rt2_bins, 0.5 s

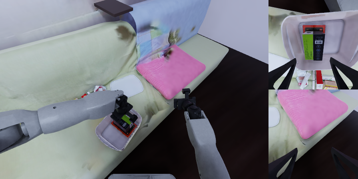R 605 -276 169, 80 -7 -60, 1 -99 13, 89. L 481 130 167, 1 -1 -100, -78 62 -1, 89. Base. Camera 160 60 886, 59 0 -80, 0 -100 1

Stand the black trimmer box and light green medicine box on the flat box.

0 128 128 128 128 128 128 3 131 128 142 127 127 130 0 128 128 128
